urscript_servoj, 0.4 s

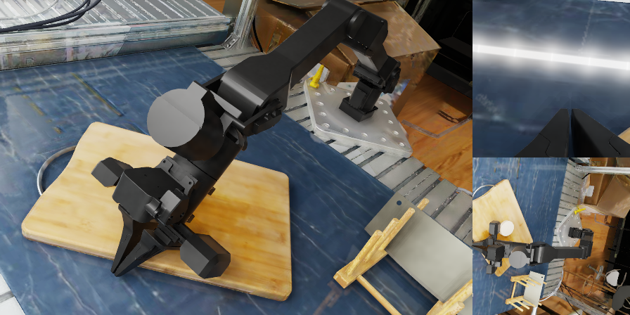R joints 6 154 128 -23 0 0, 658 74 22, 65 8 -75, 12 -99 0, 2. Camera 832 291 427, -66 -45 -61, -70 67 27
servoj([0.1108, 2.6937, 2.2368, -0.3956, -0.0032, -0.0052])
rq_move(248)

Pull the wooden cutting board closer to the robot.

servoj([0.1080, 2.6090, 2.1581, -0.5754, -0.0014, -0.0044])
rq_move(244)
